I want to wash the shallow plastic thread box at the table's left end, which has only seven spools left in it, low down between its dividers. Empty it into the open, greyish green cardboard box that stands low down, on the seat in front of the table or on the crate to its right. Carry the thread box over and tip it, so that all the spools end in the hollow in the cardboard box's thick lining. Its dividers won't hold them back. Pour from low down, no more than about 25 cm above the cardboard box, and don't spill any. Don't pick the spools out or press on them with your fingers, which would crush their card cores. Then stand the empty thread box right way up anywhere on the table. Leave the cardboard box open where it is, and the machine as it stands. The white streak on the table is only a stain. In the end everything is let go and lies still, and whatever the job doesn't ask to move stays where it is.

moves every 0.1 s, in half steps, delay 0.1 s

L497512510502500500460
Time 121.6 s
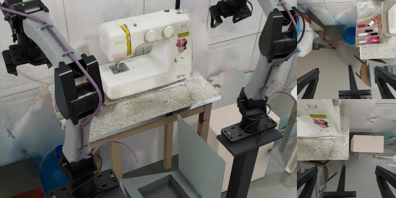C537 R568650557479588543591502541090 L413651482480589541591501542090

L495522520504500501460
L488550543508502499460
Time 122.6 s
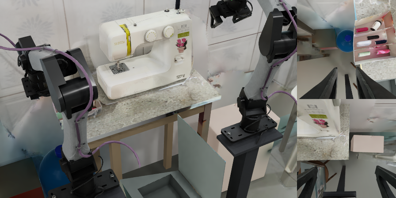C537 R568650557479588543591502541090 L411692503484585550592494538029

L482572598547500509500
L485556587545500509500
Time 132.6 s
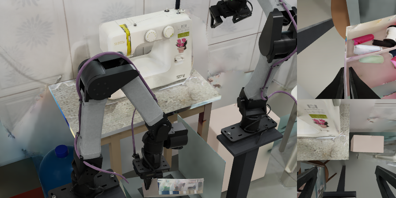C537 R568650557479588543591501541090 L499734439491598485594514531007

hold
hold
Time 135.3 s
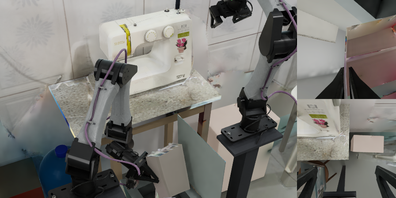C537 R568650557479588543591501541090 L509743456581532451542526587007

L510476499495490481494
L508478499494492483494
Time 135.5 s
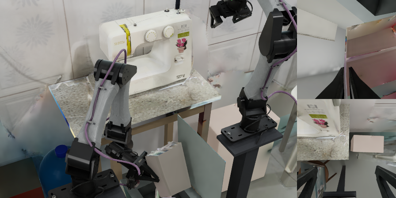C537 R568650557479588543591501541090 L509743456583530452542525588007

L506480499494492485494
L507480497494492487494
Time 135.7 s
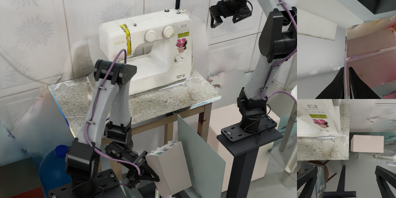C537 R568650557479588543591501541090 L510742456583529453542524588007

L505482497494494489494
L502486498493494491494
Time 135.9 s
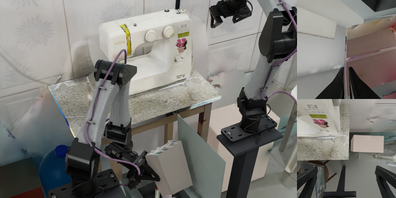C537 R568650557479588543591501541090 L510741456584527453541524588007

L502492500497496495494
L502496500
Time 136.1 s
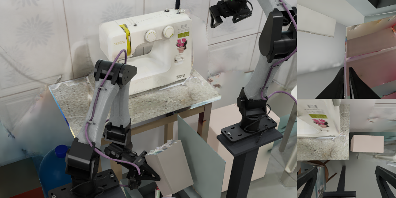C537 R568650557479588543591501541090 L510741456586524454541524588007

hold
hold
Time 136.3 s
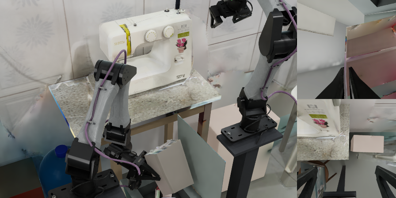C537 R568650557479588543591501541090 L510740456586523455540524588007

hold
hold
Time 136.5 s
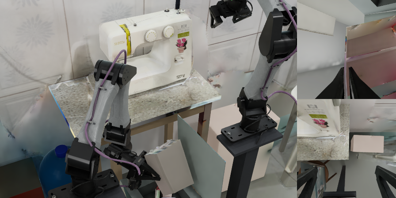C537 R568650557479588543591501541090 L510740456586523455540524588007

L498492498506504501494
L495484493512508502494
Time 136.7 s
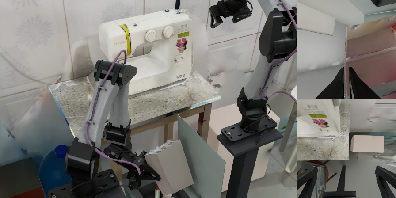C537 R568650557479588543591501541090 L510740456586523455540525588007

L488466488527516506494
L480452483541524510494
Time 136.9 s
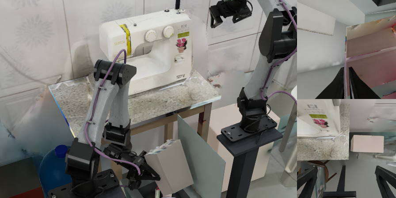C537 R568650557479588543591501541090 L510739455586523455540523589007

L464444495559530515494
L452446507570532520494
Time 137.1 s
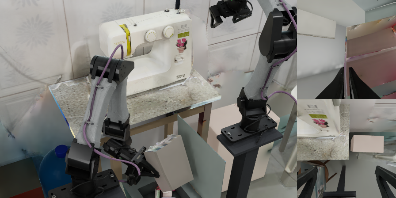C537 R568650557479588543591501541090 L509734455584529454544514589007

L436452523575530525494
L422456539579528530494
